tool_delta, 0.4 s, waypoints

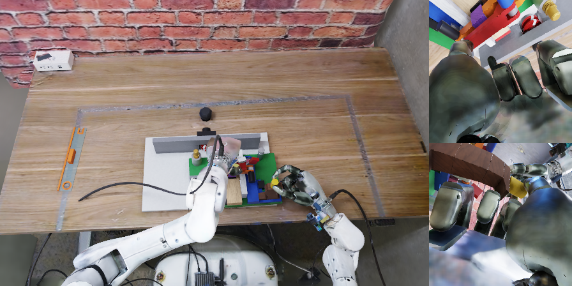R 177 961 400, -87 -50 -6, 6 1 -100, 17, tips 43 -147 237, 44 -173 238, 32 -140 150, 53 -143 142, 67 -149 120. L 68 966 470, 29 95 12, -13 -9 99, 34, tips -8 144 239, -7 189 237, 4 149 142, 22 154 132, 41 162 118. Camera 1123, 0 88 48, 100 0 0

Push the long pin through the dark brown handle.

R503500497500501501483 L500500500500500500502t500500500i500500500r500500500l500500500
